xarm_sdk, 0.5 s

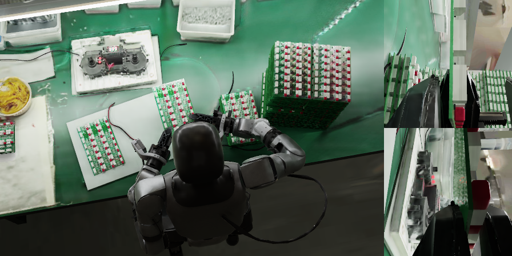R 259 -14 106, 38 92 -2, 2 2 100, 8. L 222 62 112, 84 -54 -4, 4 -1 100, 31. Camera -271 75 1504, 33 -6 -94, -17 -99 0
right.set_servo_cartesian([259.2, -14.0, 105.7, 91.4, -0.7, 157.4])
right.set_gripper_position(83)
left.set_servo_cartesian([221.9, 61.9, 112.0, 92.3, 0.7, 57.6])
left.set_gripper_position(334)

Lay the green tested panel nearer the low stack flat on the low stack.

right.set_servo_cartesian([258.7, -11.8, 109.2, 90.7, -0.4, 157.9])
right.set_gripper_position(0)
left.set_servo_cartesian([216.9, 61.5, 124.5, 89.8, 0.3, 56.6])
left.set_gripper_position(365)
